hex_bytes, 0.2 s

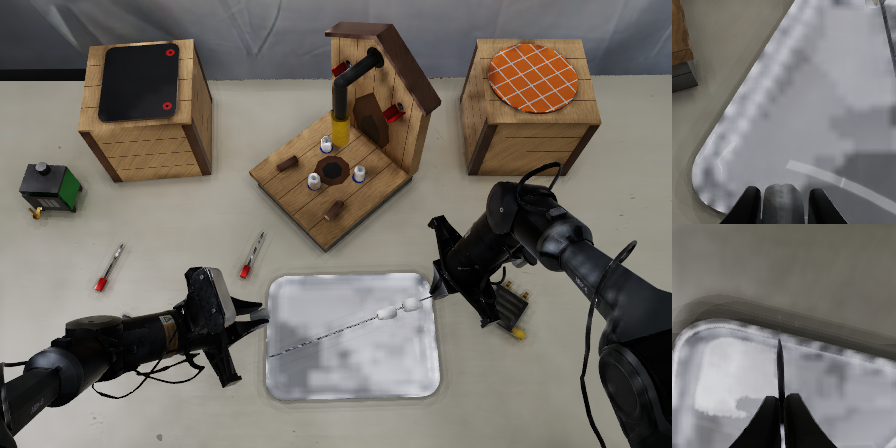R 148 773 277, -28 95 -12, 36 -1 -93, 1. L -119 761 235, 71 62 35, 39 7 -92, 17. Camera 852, -1 89 45, 100 1 0

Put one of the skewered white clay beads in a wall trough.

800800800800800800FFF9946AD90690680A74BE02
